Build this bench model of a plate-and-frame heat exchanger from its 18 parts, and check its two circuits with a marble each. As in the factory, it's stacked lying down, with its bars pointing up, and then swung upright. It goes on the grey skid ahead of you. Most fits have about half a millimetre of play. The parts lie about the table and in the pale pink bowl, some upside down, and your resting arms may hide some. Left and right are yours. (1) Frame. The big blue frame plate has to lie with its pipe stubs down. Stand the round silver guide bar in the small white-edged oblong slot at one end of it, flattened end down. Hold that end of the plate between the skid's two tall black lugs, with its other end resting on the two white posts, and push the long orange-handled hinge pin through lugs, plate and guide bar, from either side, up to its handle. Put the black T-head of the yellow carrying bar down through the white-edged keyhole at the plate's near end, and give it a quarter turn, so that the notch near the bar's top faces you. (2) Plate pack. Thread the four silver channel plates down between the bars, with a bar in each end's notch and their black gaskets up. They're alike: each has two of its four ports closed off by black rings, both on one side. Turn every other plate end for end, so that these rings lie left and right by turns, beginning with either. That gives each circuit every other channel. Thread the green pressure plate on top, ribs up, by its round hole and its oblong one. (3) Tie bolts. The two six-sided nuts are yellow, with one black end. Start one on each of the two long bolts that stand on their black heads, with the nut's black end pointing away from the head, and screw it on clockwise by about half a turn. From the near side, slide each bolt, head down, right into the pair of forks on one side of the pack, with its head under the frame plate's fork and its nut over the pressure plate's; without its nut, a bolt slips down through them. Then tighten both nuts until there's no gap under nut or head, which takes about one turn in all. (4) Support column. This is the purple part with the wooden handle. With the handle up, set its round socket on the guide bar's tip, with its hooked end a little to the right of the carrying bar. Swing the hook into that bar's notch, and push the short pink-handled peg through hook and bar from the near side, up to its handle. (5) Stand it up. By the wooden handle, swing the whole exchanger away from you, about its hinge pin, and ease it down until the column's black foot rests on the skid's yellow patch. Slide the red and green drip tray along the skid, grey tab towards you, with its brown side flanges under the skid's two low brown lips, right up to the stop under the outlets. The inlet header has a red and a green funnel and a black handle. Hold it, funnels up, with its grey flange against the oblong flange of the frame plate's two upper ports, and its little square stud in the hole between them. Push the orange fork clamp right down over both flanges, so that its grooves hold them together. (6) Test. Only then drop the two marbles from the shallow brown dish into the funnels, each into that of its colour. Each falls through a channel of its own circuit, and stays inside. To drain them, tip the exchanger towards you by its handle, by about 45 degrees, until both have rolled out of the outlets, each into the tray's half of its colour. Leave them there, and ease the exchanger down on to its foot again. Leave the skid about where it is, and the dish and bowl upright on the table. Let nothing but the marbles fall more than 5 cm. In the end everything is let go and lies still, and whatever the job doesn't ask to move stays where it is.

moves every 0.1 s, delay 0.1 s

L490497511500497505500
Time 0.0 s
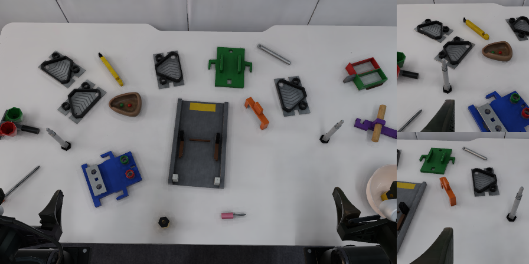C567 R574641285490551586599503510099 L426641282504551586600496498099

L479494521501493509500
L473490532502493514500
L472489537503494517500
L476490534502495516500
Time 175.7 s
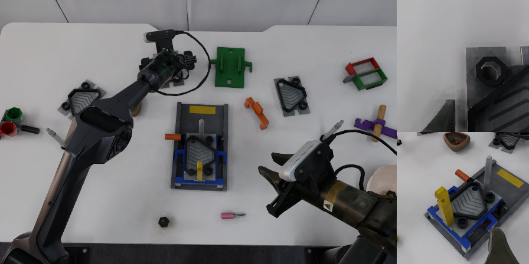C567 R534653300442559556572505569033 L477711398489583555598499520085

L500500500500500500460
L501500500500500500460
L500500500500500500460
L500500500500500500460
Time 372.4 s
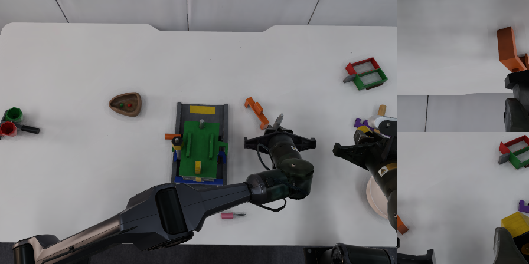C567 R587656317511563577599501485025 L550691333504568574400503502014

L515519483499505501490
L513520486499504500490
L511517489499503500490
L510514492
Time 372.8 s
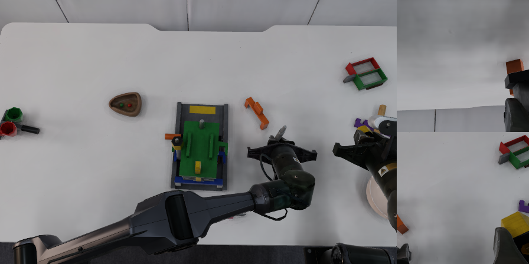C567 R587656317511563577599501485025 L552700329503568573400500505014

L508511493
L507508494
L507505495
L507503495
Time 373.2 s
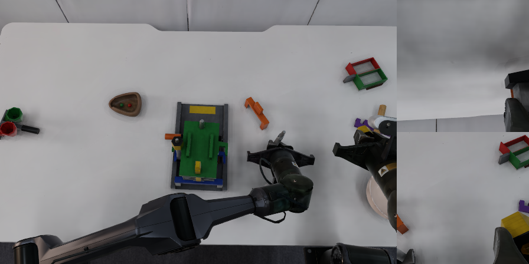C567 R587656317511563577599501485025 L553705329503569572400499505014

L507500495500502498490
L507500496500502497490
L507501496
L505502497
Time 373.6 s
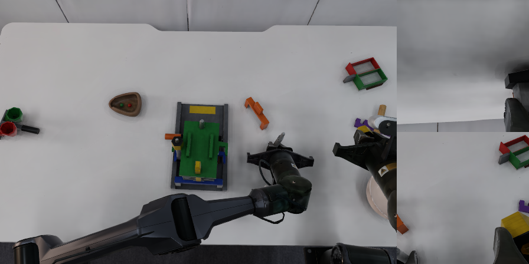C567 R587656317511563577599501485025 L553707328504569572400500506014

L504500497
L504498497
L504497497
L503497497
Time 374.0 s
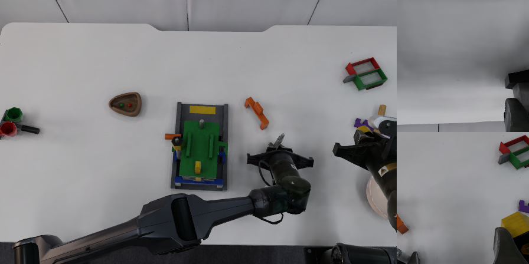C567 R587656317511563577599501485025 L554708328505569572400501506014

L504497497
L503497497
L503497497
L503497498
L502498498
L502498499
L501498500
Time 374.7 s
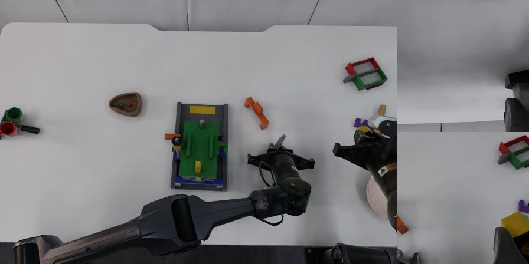C567 R587656317511563577599501485025 L554708328506569572400501507014

L500498500
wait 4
R496501502496494496490
R493502505493488491490
R490503506491483487490
R489506506488482486490
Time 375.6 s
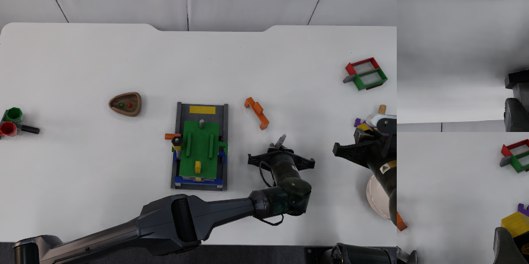C567 R586655319509565576600493494025 L554708327506569572400501507014

R488507505488481486490
R488507505488481487490
R489507505488480486490
R488507505488480487490
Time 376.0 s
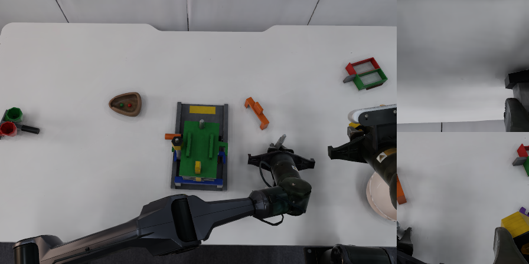C567 R583656320505572569597479515025 L554708327506569572400501507014

R488506504489479488490
R487506503489479488490
R487506503489479488490
R487506503490479488490
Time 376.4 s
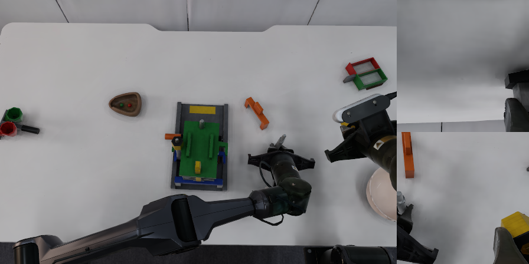C567 R579656322500578562587469539025 L554708327506569572400501507014

R488506503490479488490
R488507502490478488490
R488507501490478488490
R487506501490478489490
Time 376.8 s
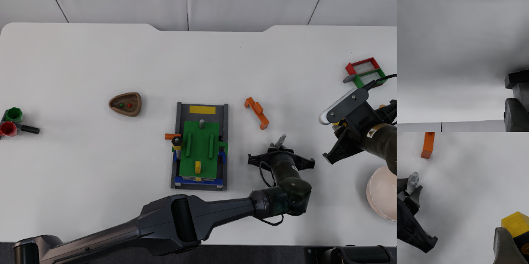C567 R576658323497584554571464560025 L554708327506569572400501507014

R487506501490478489490
R487506501490478489490
R488507500490477489490
R488507500490477490490
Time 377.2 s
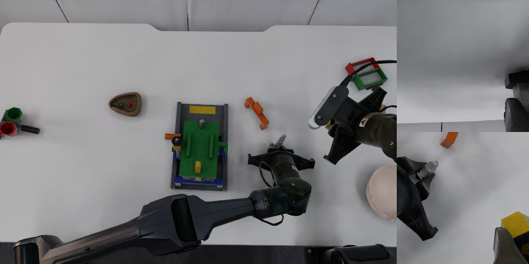C567 R572658324495589546550463578025 L554708327506569572400501507014

R488507499490477490490
R488507499490477490490
R488507498491477491490
R488507498491477491490
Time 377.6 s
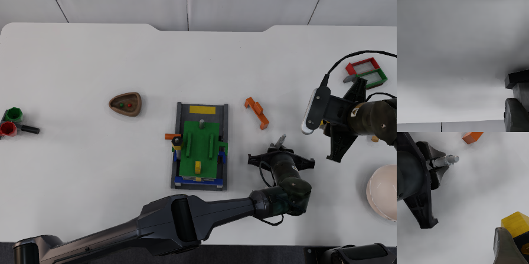C567 R568659325494593537525466590025 L554708327506569572400501507014

R488508498491476491490
R488508498490476491490
R488508497490476491490
R488508497490476491490
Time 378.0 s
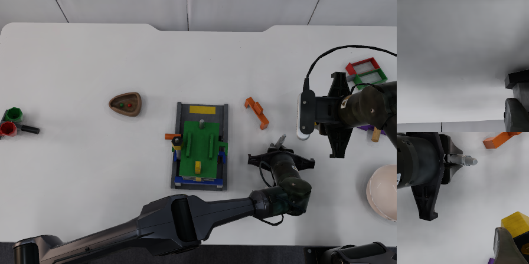C567 R564660326494596528498472596025 L554708327506569572400501507014

R489509496490476492490
R489510496490476492490
R490511495490476492490
R489511495490476492490
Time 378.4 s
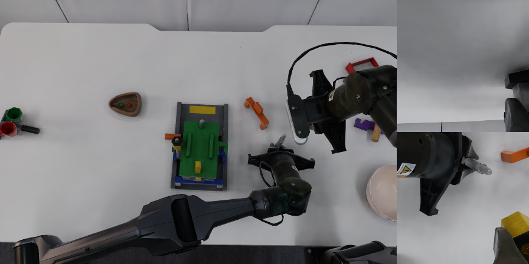C567 R560662326494598519472480594025 L554708327506569572400501507014

R489512497491475493490
R488513500492475493490
R488517501493475494490
R488520500492475494490
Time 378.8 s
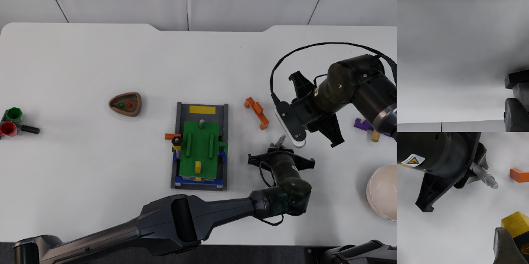C567 R556665327496599512448488584025 L554708327506569572400501507014

R492522497492479494490
R495522494493485495490
R498520493493489496490
R499518493494492496490
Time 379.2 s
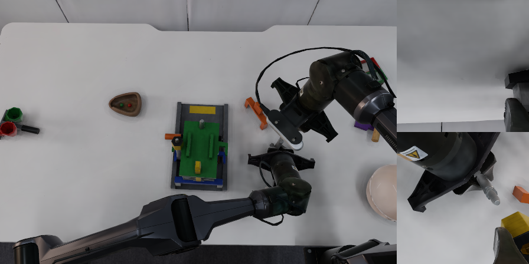C567 R554670327498600506433495574025 L554708327506569572400501507014

R500515492495494497490
R501514493496496497490
R502515494497497498490
R502517494497498498490
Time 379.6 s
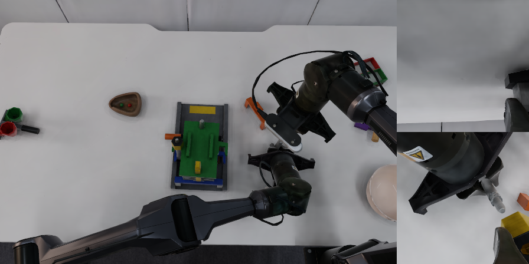C567 R553672326499600503430497571025 L554708327506569572400501507014

R502517495497498498490
R502515495497498498490
R502511494497498498490
R502509494497498498490
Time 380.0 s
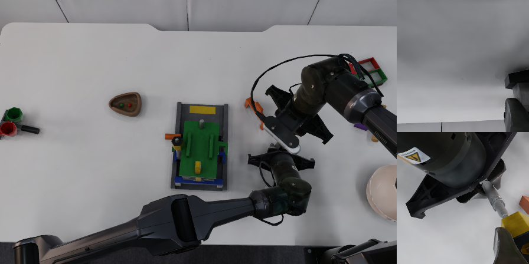C567 R553675326499600503430497571025 L554708327506569572400501507014

R502508494497499498490
R503508494497499498490
R503508494497499498490
R502506495
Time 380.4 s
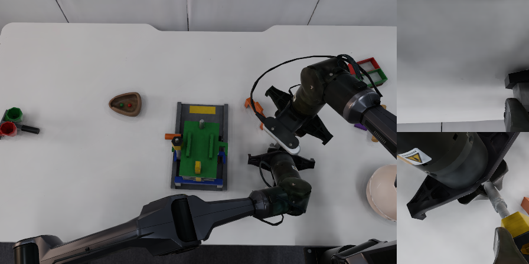C567 R554676326500600502430499571025 L554708327506569572400501507014

R501503497
R500501498
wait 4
R500501501500499500490
hold
R500502501500498499490
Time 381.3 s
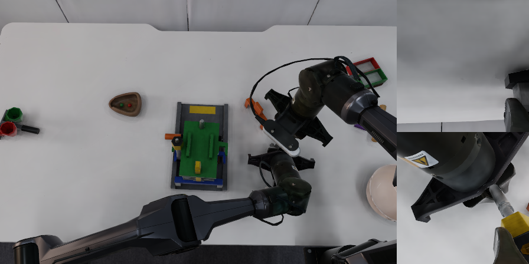C567 R554677325501600500429500570025 L554708327506569572400501507014

R500503501
R500503501
R500504501
R500504501
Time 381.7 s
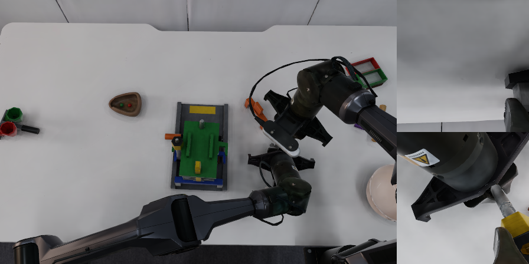C567 R554678325502600500428501569025 L554708327506569572400501507014

R500504501
R500505501
R500505501
R500506500
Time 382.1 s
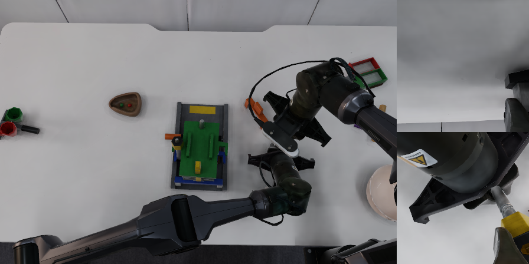C567 R554679325502600500428501569025 L554708327506569572400501507014

R500506500
R500504501
R500502501
hold
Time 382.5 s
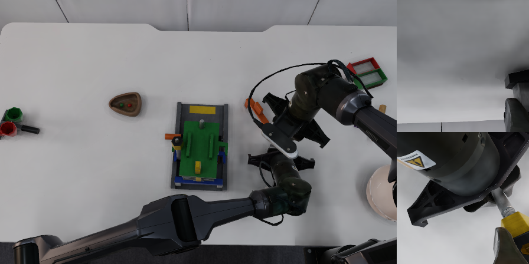C567 R554681325502600500428501569025 L554708327506569572400501507014

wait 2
R500505500
R499509500500501501490
R499509500
R500509499
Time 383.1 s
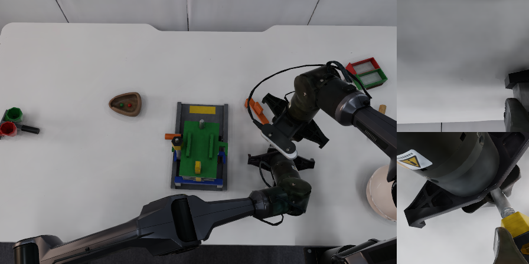C567 R554683326502600501427500569025 L554708327506569572400501507014

R500508499
R500508499
R501509499
R501510499
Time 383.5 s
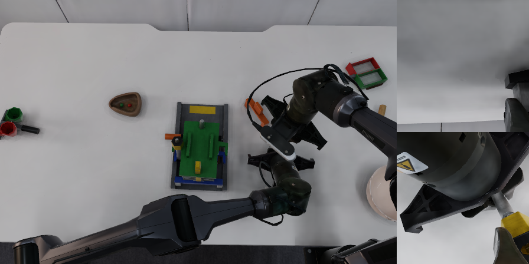C567 R553685326502600501427500569025 L554708327506569572400501507014

R501508499
R501506499
R500502499
hold
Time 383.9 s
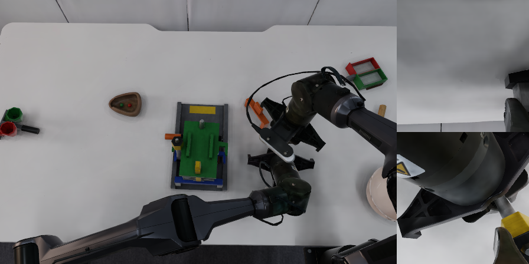C567 R554687326502600501427500569025 L554708327506569572400501507014

hold
R500501500499509500490
R500502500499516500490
R500502500500534501490
R500502500500548501490
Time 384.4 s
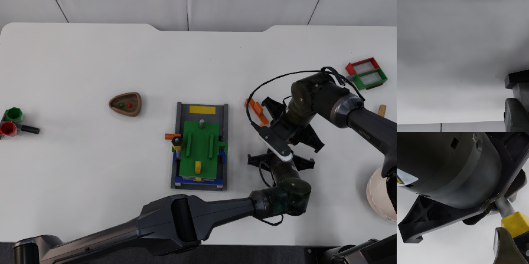C567 R553687325502600501438501578025 L554708327506569572400501507014

R500501500500557501490
R500501499500560501490
R500501499500561501490
R501501499500561501490
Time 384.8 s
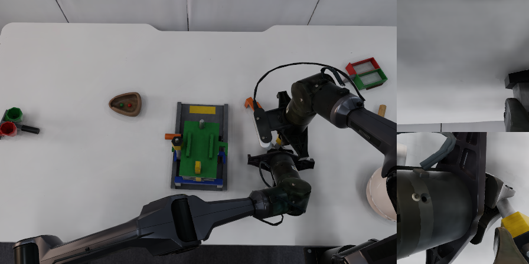C567 R553687325502600500497500600025 L554708327506569572400501507014

R501501499500561501490
R500500500500560501490
R500500500500560500490
R501501500500560500490
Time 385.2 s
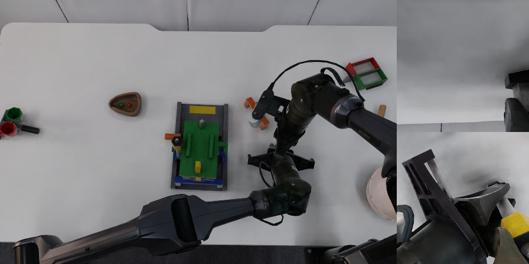C567 R553687326501600499560500580025 L554708327506569572400501507014

R501501500500560500490
R500501500500560501490
R500500499500541500490
R501500499500522500490
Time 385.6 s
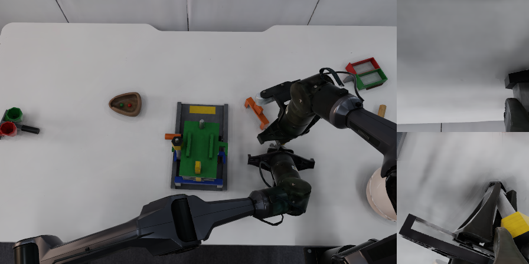C567 R553688326501600499596499528025 L554708327506569572400501507014

R501500500499507499490
hold
L500500500500500500528
L500500500500500501528
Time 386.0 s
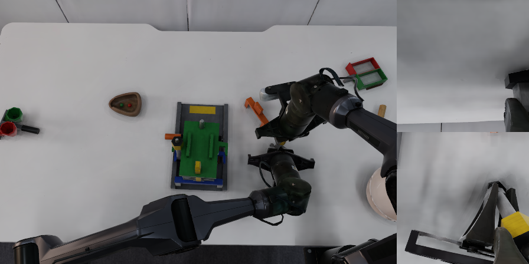C567 R553688326501600499597499524025 L554708327506569572400501507019

L500500500500500501521
L499503499
L497507498
L497507498
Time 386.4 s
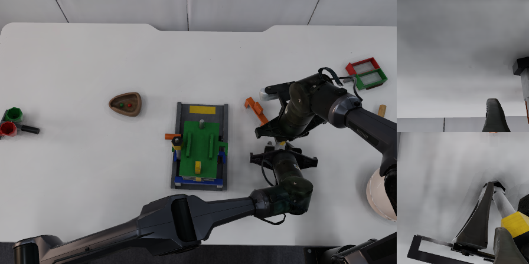C567 R553688326501600499597499523025 L556706328508568573400503508040

L497507499
L497506498
L498504498
L499502499
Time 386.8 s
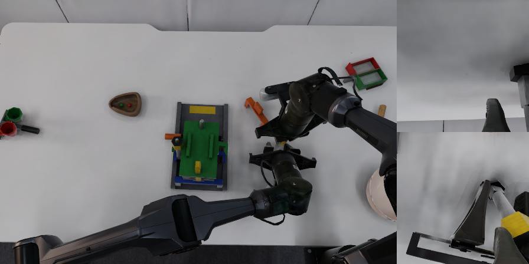C567 R553688326502600498597499523025 L555707328507568573400502508040

hold
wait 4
L499492491
L497484483
L497476477
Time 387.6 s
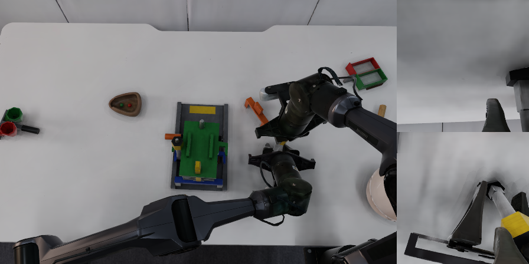C567 R553688326502600498597499523025 L554707325505570572400499507040

L499469475501499499500
L495476479497497498500
L489486484492494498500
L483499487486491498500
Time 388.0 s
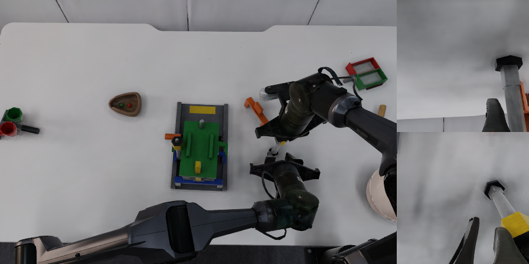C567 R553688326502600498597499523025 L553700318504572570400500506040

L480506489482489497500
L481508488480488496500
L482507489479487495500
L485504486479487494500
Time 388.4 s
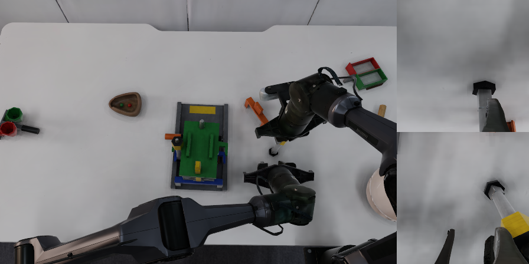C567 R553688326502600498597499523025 L547704312499584553400503493040

L486502483479488494500
L487500481479488493500
L489498479478488493500
L493495478479488492500
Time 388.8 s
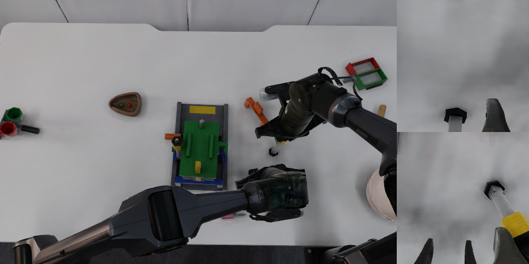C567 R553688326502600498597499523025 L542705306497595532402504478040

L495493478479487492500
L496490477479487491500
L497488477479487491500
L499485477480487490500
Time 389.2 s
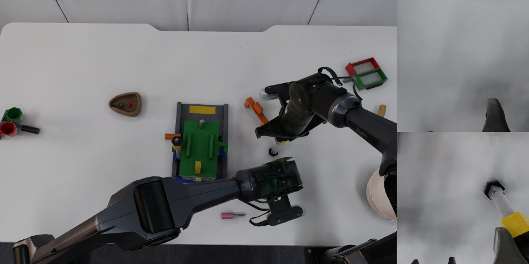C567 R553688326502600498597499523025 L539703297500600509407504463040

L501483477481487490500
L502480478481487490500
L503478478481486489500
L503477481482486490500
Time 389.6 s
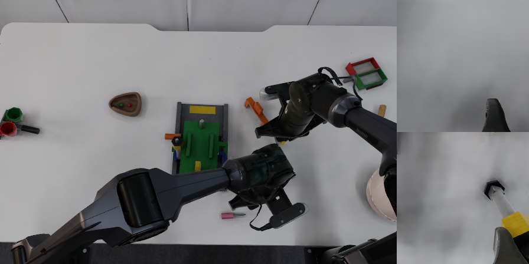C567 R553688326502600498597499523025 L538699289509599488414502450040

L504478484485487491500
L504480488488489492500
L504486494492493494500
R500495499 L504482493491491493500
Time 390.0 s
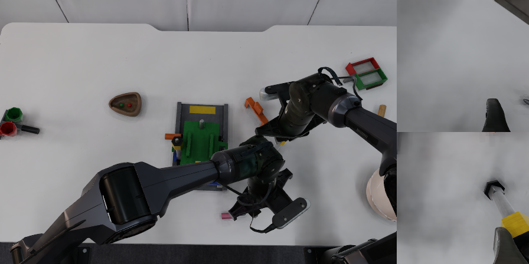C567 R553688326502600498597499523025 L539693283518595475420499440040

R500489498499499500490 L503477489487488492500
R500490498 L503480492490489493500
R500492499 L504486498495493494500
R499495500 L504493503499496496500
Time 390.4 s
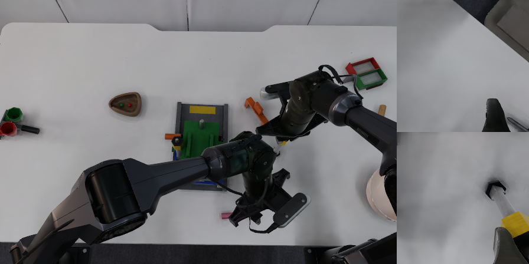C567 R553686326503600496597498523025 L539689280525591467425496434040

R499496500 L502496504500497498500
R499497500 L502496504500498498500
R499498500 L502496504500498498500
L502496504
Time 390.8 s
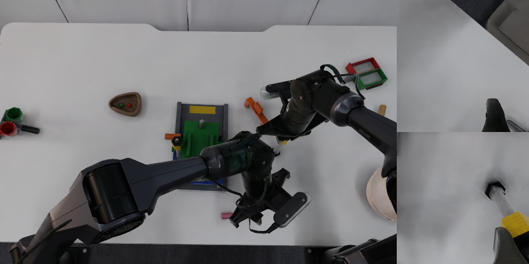C567 R553685326502600497597498524025 L539688280526591467426497433040

L501497503
hold
hold
hold
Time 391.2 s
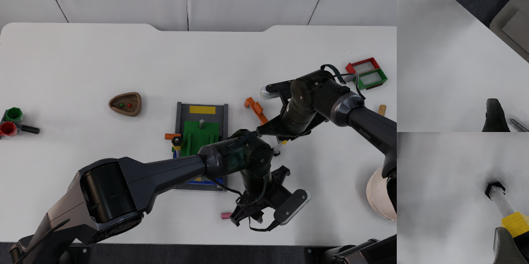C567 R553685326502600497597498524025 L540688281528590467427498432040

R500494500 L500492494495494497500
R500489500 L500483488489489495500
R495485499500494500490 L499475485485485493500
R490485497500488500490 L499471485484483492500
R485489495500482500490 L496471487485482493500
